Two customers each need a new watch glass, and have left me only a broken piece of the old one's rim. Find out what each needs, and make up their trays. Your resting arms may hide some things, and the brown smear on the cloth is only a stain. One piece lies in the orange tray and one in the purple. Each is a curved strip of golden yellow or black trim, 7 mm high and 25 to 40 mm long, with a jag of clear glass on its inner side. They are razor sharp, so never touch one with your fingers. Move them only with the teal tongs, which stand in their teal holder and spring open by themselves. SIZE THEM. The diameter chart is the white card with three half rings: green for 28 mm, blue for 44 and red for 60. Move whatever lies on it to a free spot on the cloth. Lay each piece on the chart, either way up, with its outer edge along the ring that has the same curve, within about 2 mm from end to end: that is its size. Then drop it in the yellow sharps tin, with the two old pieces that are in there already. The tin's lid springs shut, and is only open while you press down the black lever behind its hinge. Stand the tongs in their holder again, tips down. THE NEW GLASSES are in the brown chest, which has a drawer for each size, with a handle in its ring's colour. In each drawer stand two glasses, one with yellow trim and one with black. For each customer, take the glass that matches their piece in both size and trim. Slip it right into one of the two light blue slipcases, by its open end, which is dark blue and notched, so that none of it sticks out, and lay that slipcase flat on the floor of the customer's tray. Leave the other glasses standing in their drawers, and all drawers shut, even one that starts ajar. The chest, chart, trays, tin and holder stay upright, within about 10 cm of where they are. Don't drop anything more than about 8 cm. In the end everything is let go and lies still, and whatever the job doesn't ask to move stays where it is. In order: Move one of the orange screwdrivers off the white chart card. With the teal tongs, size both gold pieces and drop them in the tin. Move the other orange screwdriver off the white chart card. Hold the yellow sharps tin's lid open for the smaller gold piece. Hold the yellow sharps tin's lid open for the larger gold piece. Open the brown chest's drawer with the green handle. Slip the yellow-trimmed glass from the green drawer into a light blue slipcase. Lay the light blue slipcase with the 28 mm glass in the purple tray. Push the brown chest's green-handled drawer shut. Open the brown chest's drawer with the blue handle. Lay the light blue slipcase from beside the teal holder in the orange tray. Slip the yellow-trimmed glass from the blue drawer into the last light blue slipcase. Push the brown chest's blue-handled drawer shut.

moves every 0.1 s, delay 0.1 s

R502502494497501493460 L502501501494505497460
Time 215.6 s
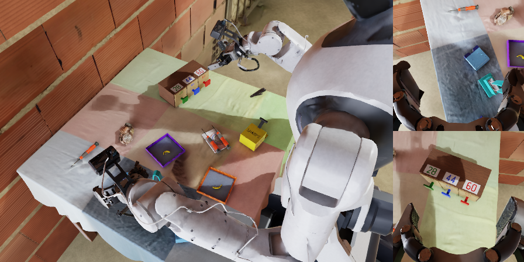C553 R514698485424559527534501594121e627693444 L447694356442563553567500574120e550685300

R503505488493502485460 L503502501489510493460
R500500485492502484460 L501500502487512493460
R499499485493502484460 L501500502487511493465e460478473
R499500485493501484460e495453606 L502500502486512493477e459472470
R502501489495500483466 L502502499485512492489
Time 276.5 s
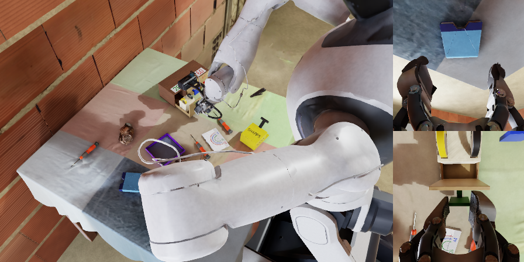C553 R503736451471592528569500572030e556614466 L495729335499600497599501511081e497598294

L503507494
L503507495500499500500
L503507495
L503506495500498500500
Re498498496 L502506495
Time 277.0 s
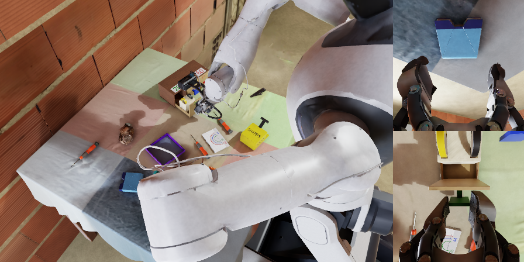C553 R503736451471592528569500572030e556614466 L496732333499600497599502513081e497600293

Re498498496 L501504497
L500502498
hold
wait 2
R500500500500500500514
R500500500500500500511
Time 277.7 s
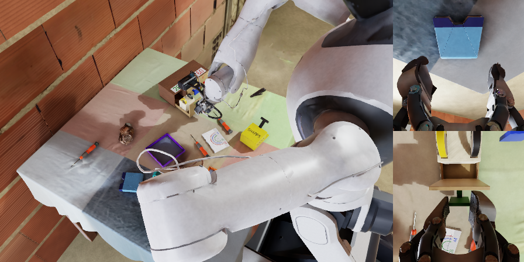C553 R503736451471592528569500572030e556613466 L496732332499600497599502513081e497601293

R500500500500500500509
R498499499
R498499499
R498499499
R498499500
R498486500497500497500
R499472499494500494500
R494462503493501493500 L500510504
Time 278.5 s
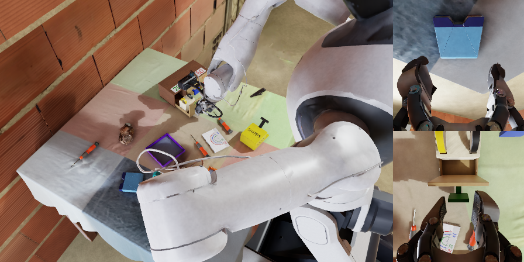C553 R504732451476594523569500572040e557610466 L496733332499600497599502513081e496602294

R492461505492501492500 L499520508
R491470506494501495500 L500518507
R482487512495501496500 L500516504
R479501513494500494500 L500515502
R477505516495501495500 L500514501
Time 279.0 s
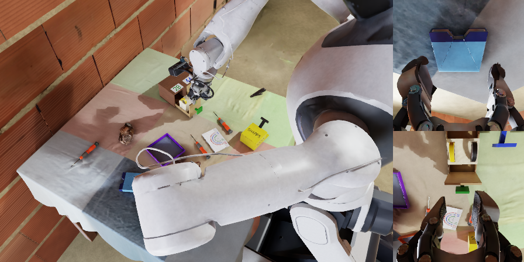C553 R498721454488599511569500572040e559603466 L496741334499600497599502513081e493607298

R483505512496501496500 L501511501
R491504508e493505491 L500505501
R493504506499500498500e494505491 L500501502
R493503506498500497500 L499500502
R491503507
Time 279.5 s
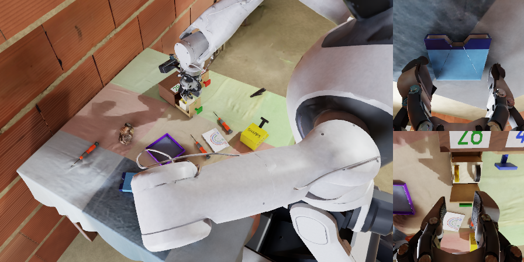C553 R492722457493600506569500572040e555607463 L496744334499600497599501513081e492610300

R494504505499500498500
R496504503
R495503504499500498500
R496503504498500498500
R495503504
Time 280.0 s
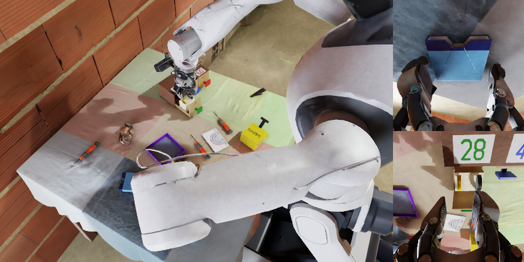C553 R489723459496600504569500572040e554610461 L496744334499600497599502513081e492610300

R497503503
R500503501
R501502500
R501502500
R502502500
R502502500
R501502500
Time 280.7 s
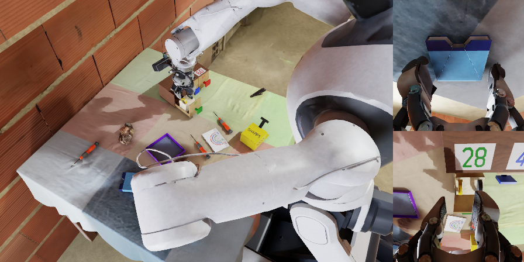C553 R488723460496600504569500572040e553612460 L496744334499600497599502513081e492610300

hold
hold
hold
hold
R500503500499501499480
R500506500499501499480
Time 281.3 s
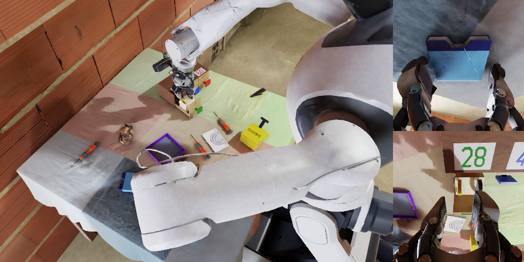C553 R488724460497600503570500572033e553613460 L496744334499600497599502513081e492610300

R501508500500501500487
R501509499
R500509499
R500508500
R500507500
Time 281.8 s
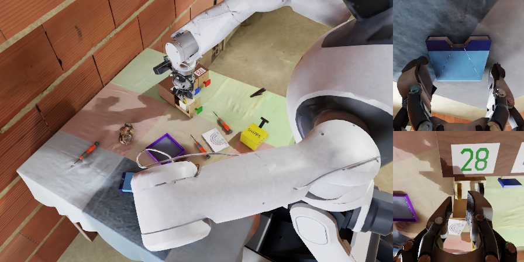C553 R488728460497600503570500571021e552616460 L496744334499600497599502513081e492610300

R500508501
R499508500
R499505500
hold
hold
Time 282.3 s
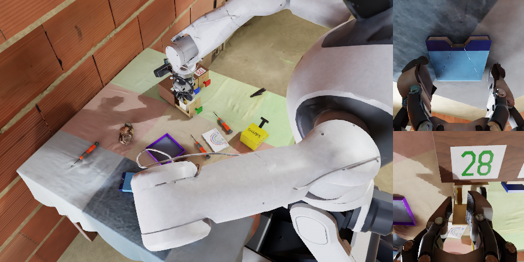C553 R488730460497600503570500571021e552618460 L496744334499600497599502513081e492610300

hold
hold
R500500500500500500479 L500500500500500500460
R500500500500500500479 L500500500500500500460
R500500500500500500490 L501500500500500500460
R500500500500500500495 L502500499500500500460
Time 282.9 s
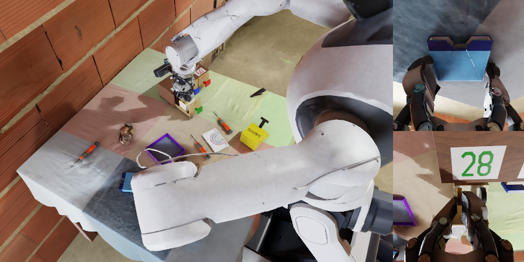C553 R488730460497600503570500571006e552618460 L495744334498600497599502514069e492609300

R500500500500500500495 L501500499500500500460
R500500500500500500495 L501500499500500500460
R500488500 L501484500
R500476500 L501467500
R501468496498496501495 L499465517506501500490
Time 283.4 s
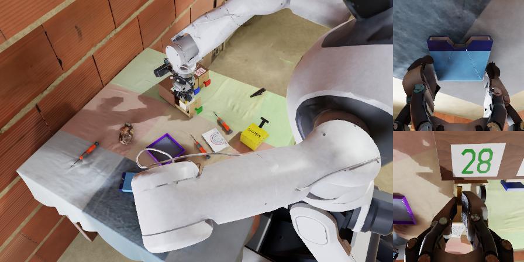C553 R488727460497600503570500571006e553615460 L497738334499600496599501513069e494607297

R503468490495492502495 L499471532512501501490
R506475486493489502495 L500483538514501501490e508500482
R507481485493489502495 L502491538514502501490e504508487
R507487485494490501495 L503496535513501500490
R507487485494489501495e509491511 L504497534513501500490
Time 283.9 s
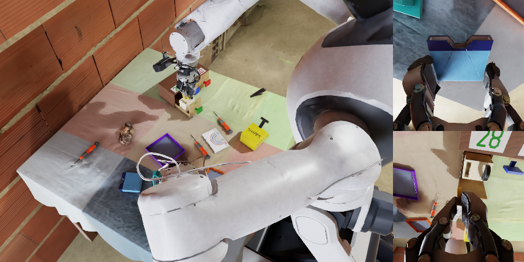C553 R491716453495600492556509582006e557605464 L497730351498598518599500511069e497604291

R507487484493488502495e510492513 L503497536514502501490
R506487484492490502495 L501497532512502501490
R507487484493490502495 L500497532512501500490
R507487484493489502495 L501497536513501501490e497514501
R507487485494490501495 L502497533512502501490e497515501
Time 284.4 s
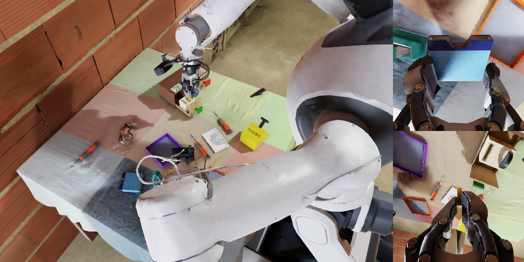C553 R495711445495598479538521590006e560601468 L499728368498591541600499507069e496609292

R507487486494490502494 L502497533512501500490
R507486484493488502495 L501497535513501500490
R507488486493489501495 L501497533512502501490
R506488485493490502495e506500508 L501498533512502501490
R507488484493489502494 L501497536513501501490
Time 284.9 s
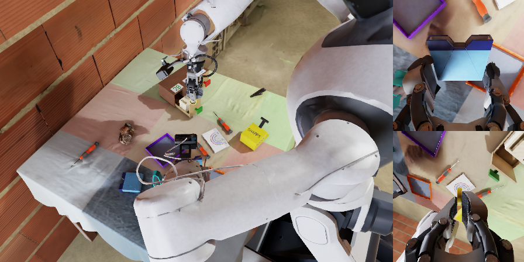C553 R499706439497595468519532593006e562599470 L500726384499580560600498504069e493616296

R506488484493490502494 L502498533512501501490e497519508
R506494485495492501495 L502498533512502501490e498521508
R506498484496494501494 L501497535514501500490
R506500483497495501494 L502497533512501500490
R505505484498497500495 L502498531511501501490
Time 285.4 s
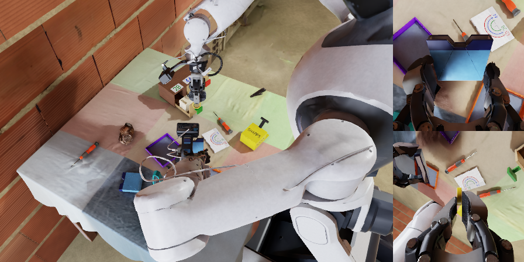C553 R502704431500591460505540591006e563599471 L501724401500564577600498501068e492625302

R504508485 L501497531511501501490
R504509486 L501499527510501501490
R504507489e499506502 L500499521508501501490
R502503494e501504503 L500500511504501501490
R501500497 L499499510503501500490e502509501
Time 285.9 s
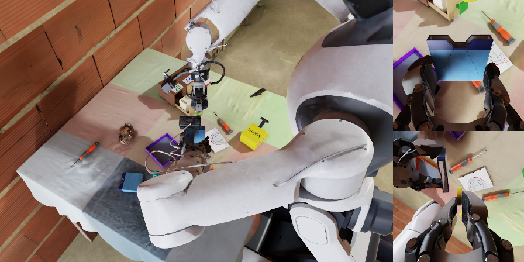C553 R504707426501591459504541591006e562601471 L502724412501552585600499499068e491632308

L499498512504500500490e502510502
L499498512504500500490
L500499510504500501490
L499499508503500501490
L499499507503500500490
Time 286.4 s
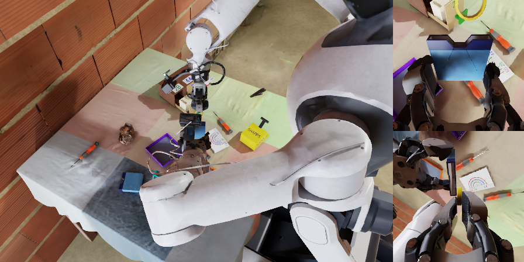C553 R504707426501591459504541591006e562601471 L502723416502547588600499498068e491635310

L499498508
L499499508502500501490
L499498506
L499499503
L499499502
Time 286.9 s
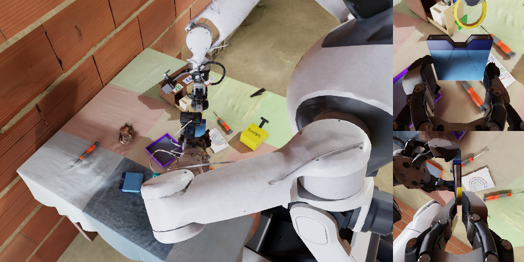C553 R504707426501591459504541591006e562601471 L502723419502545589600499498068e491637311

L499499502
L498499502
L498499501
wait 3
R499502498
R499503496
R500506495
R501508495
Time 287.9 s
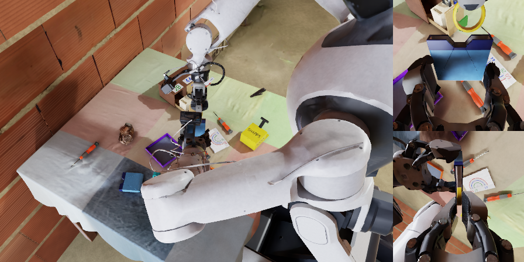C553 R503708425501591459505541591006e562602471 L502723419502544590600500498068e491637312

R501508496
R501508496
R501509496
R501507497
R501505498
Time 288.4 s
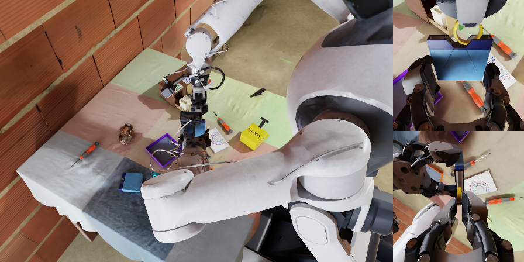C553 R503711423501591459505541591006e561603470 L502723419502545590600500498068e491637312

R501503499
R501502499
R501502499
R501502499
hold
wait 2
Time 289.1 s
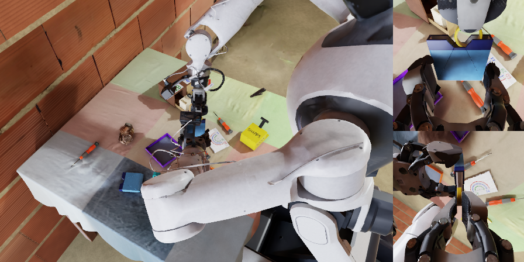C553 R503711423501591459505541591006e560604470 L502723419502544590600500498068e491637312

hold
R500500500500500500540
R500500500500500500540
R500500500500500500532
R500500500500501500513
hold
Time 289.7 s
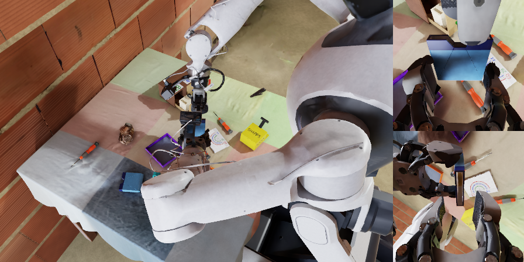C553 R503711423501591459505541591045e561604470 L502723419502544590600500498068e491637312

hold
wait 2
R500490505
R500481509
R499484507
R499493502
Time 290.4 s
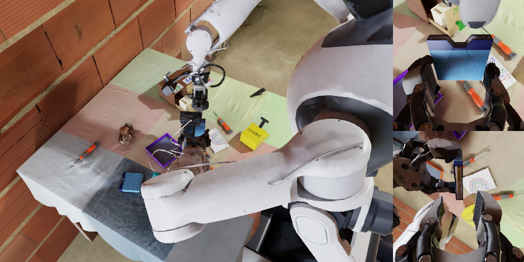C553 R503707425500591459505541591045e562602471 L502723419502544590600500498068e491637312

hold
hold
hold
R500504514 L495502498495497498490
R502510527 L491505497490493496490
R502512527 L492502498492494497490
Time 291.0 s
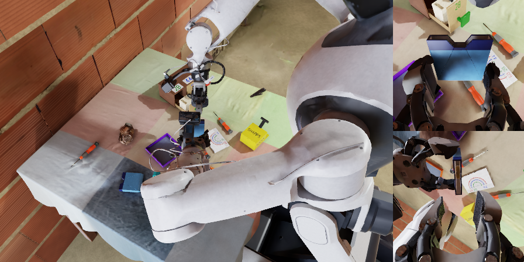C553 R504708430500591459505541591045e563601472 L500724418499551586600497504068e491635312

R503513516505506501500 L493501498490494496490
R502513511509511503500 L489504496486492495490
R504513507510513504500e507496507 L487502497486491495490
R503513506511514505500e506499506 L488503497486491495490
R503513501510514505500 L489504497486491495490
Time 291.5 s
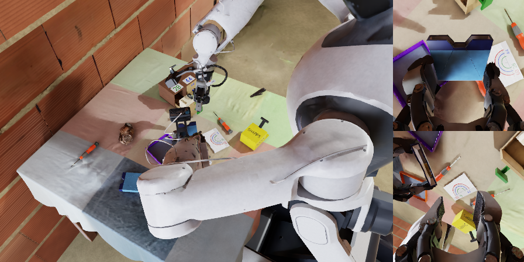C553 R504715437488596474521528594045e565602475 L494727416492570571598490520068e490631313

R503513500510514504500 L489504498486491495490
R503514501510515504500 L489504498486491495490
R504515499510514504500 L487503498485491495490e499499512
R505516498510514504500 L486504497485491496490e499500514
R504516498510514504500 L487504498486491495490
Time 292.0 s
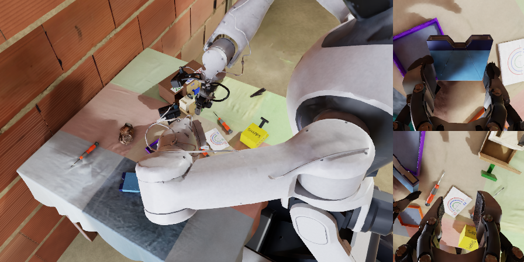C553 R504721439475597499545513588045e564605475 L488730414490588547591489539068e489628319

R505517498510514503500 L488505497486491495490
R505516498510514503500 L485504498485490496490
R504516497510514504500 L486504497485490495490
R503517497510513504500 L486504498486491495490
R500526500506508502500e483517477 L485505497486491496490
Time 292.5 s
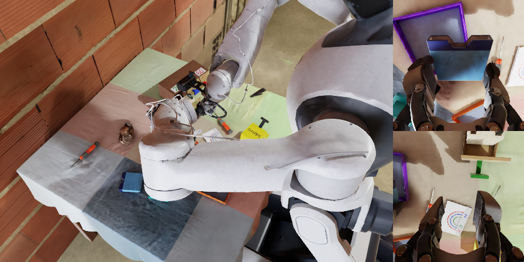C553 R505728440470592525567502574045e559615471 L482733412494598520582493557068e489628330

R497534503503503500500e485517478 L486505497485491496490
R497524507 L491503499491494498490
R495513507 L490503499491494498490
R489507510 L489505494487492495490
R481506520e496499493 L491504498491494497490
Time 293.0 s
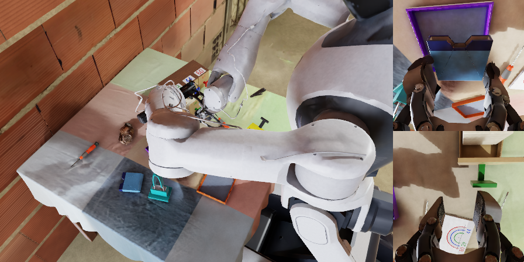C553 R502738442471592527569500572045e555620465 L477735410501600498574501568068e491629341

R475505525e496499492 L495503500497498500490
R481501520 L500502499
R480501520
R478504522
R478503523
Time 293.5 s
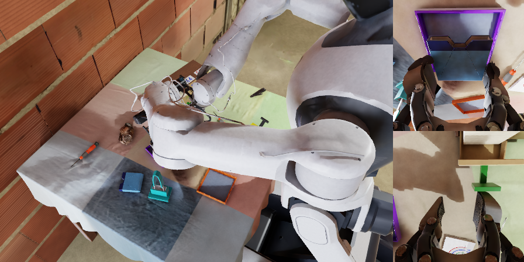C553 R491740452472592527569500573046e554621463 L475735410501600496572502569068e492630345

R485504516
R493504508
R498503503
R510496504
R521491506
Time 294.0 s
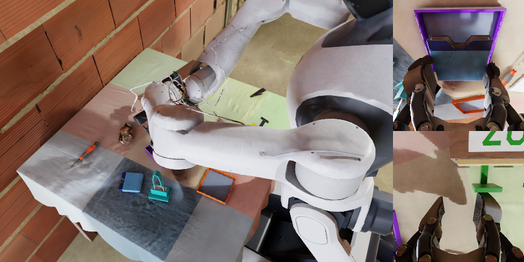C553 R489740456471592528569500572046e554622464 L475735410501600496572502569068e492630345

R527490515
R526493522
R525495528
R520496527
R515496525
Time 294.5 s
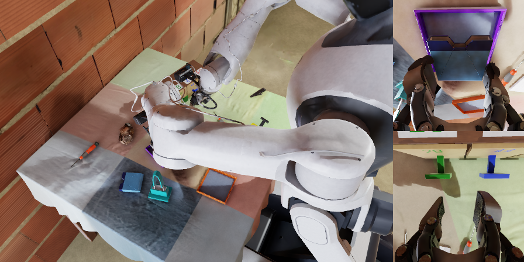C553 R501737466471592527569500572046e560615472 L475735410501600496572502569068e492630345

R512497521
R510498516
R501499512
R495499510
R492499509
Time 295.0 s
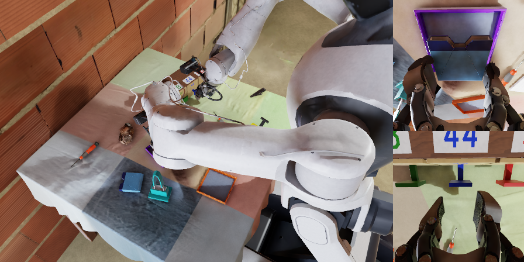C553 R504736473471592527569500572046e563613476 L475735410501600496572502569068e492630345

R494500506
R495501505
R495501505e501505502
R496502505e501505503
R496502504
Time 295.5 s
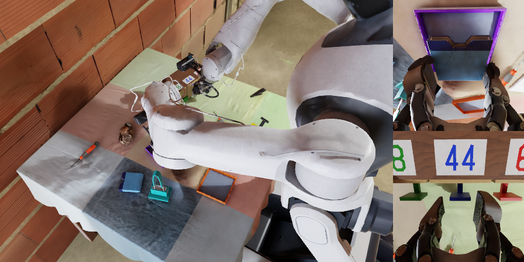C553 R501736476471592528569500572046e563614476 L475735410501600496572502569068e492630345

R498501502
hold
hold
hold
R500501499500500500460
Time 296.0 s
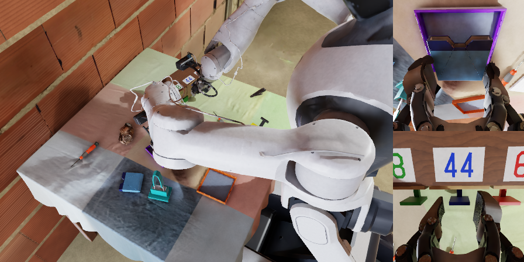C553 R500736477471592528569500572046e563614477 L475735410501600496572502569068e492630345

R500501499500500500460
R500501499500500500466
R500501499500500500471
R500501499500500500471
R500501499500500500471
R504501495 L499509502
R509501491 L497517503
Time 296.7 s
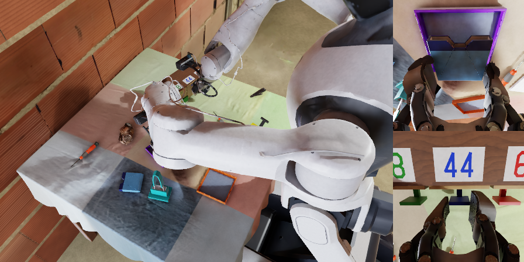C553 R501736477471591528569500572030e563614477 L475736410501600496572502569068e492631346

R516501483 L498519502
R521500479 L499516500
R515500485 L500509500
R512500487 L500503500
R512500488
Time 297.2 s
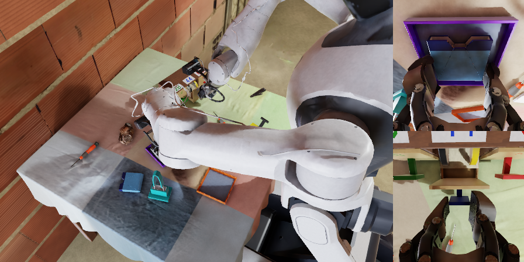C553 R507736470471591528569500572030e564613478 L475743411501600495572502569068e494635348

R513500487
R509500491
R508500492
R507500492
R507500493
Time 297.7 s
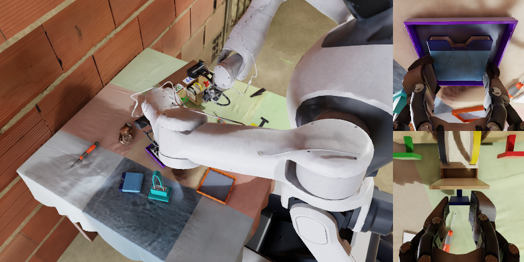C553 R512736466471591528569500572030e565613478 L475743411501600495572502569068e494635348

R506500494
R506500494
R506500494
R506500494
R504500496
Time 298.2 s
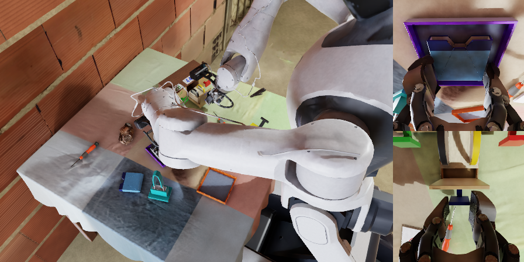C553 R514736463471591528569500572030e565613479 L475743411501600496572502569068e494635348

R502500498
hold
hold
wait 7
R500500500500500500514 L500500500501500500514
R500500500500500500511 L500500500501500500507
